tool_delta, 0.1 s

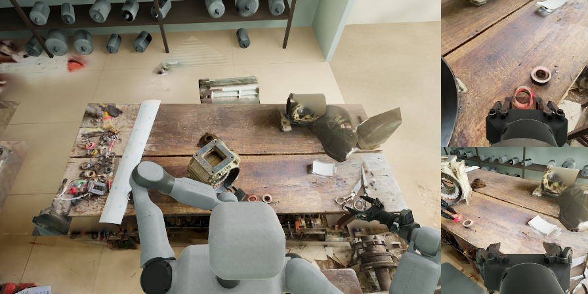R 560 1089 409, -41 60 68, 85 -1 53, 89. L 129 1255 490, 46 79 41, 66 0 -75, 43. Camera 1285, -2 84 55, 100 3 0

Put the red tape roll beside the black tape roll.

L497500504500500500457
